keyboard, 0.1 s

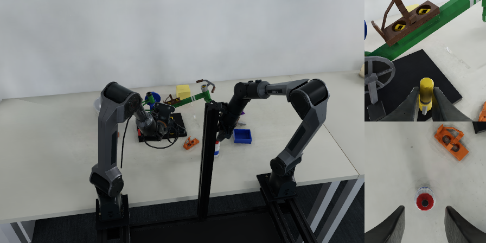R 158 880 933, -31 95 3, 10 1 99, 40. L -36 899 1023, 25 50 83, 94 7 -33, 12. Camera 1000, 1 66 75, 100 -2 0

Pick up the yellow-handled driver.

L> f2 w2 i1 q1 l1 x12
